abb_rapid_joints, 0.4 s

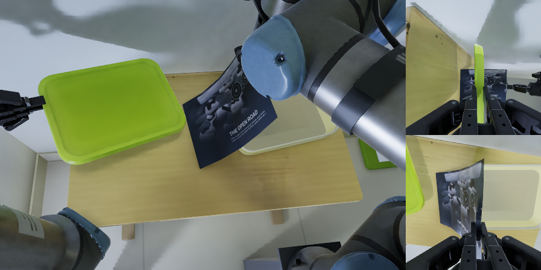R joints -56 -82 -108 -81 90 25, 425 -179 257, 0 0 -100, 14 -99 0, 9. L joints -37 -98 -123 -112 35 67, 437 306 171, 35 -90 -26, 9 -24 97, 11. Camera 82 4 753, 39 -9 -92, -10 -99 5
T_ROB_R: MoveAbsJ [-56.1,-81.6,-107.6,-80.7,90.2,24.7], vmax, fine, tool0;
T_ROB_R: g_MoveTo 8.8;
T_ROB_L: MoveAbsJ [-36.6,-98.2,-123.3,-111.7,35.2,66.8], vmax, fine, tool0;
T_ROB_L: g_MoveTo 10.9;

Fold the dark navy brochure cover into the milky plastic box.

T_ROB_R: MoveAbsJ [-69.8,-81.8,-103.8,-84.3,90.3,10.6], vmax, fine, tool0;
T_ROB_R: g_MoveTo 0.0;
T_ROB_L: MoveAbsJ [-44.7,-95.6,-126.5,-108.4,31.7,63.2], vmax, fine, tool0;
T_ROB_L: g_MoveTo 0.3;
